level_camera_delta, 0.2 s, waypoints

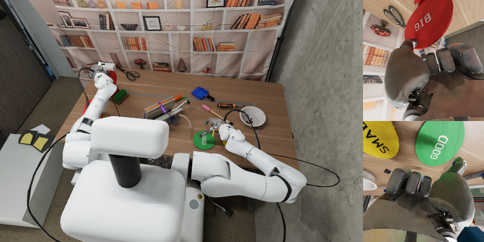R 143 1042 724, -30 95 -4, -39 -16 -91, 91, tips -77 -114 230, -75 -223 229, -31 -148 132, -10 -150 128, 9 -157 121. L -494 912 1101, 20 85 49, -91 -2 41, 4, tips -52 163 212, -54 177 214, -28 156 122, -8 158 118, 12 163 109. Camera 1106, 0 79 61, 100 0 0

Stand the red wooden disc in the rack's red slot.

R498500499500500501502t500500500i500500500r500500500 L500500500500500500496t500499500i500500500m500500500
